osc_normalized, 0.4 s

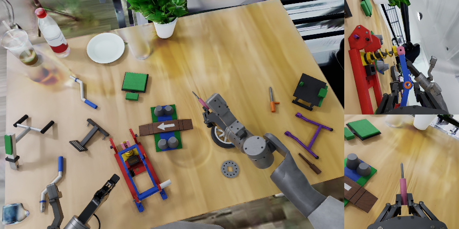R 533 -52 88, 72 49 -49, 67 -69 30, 11. L 269 205 99, 87 -50 4, -12 -13 98, 29. Camera 123 25 878, 43 4 -90, 10 -100 0

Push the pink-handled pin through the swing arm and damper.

[-0.349, 0.492, 0.089, -0.168, -0.284, 0.702, 1.00, 0.049, 0.008, 0.021, -0.162, 0.058, 0.391, 0.17]
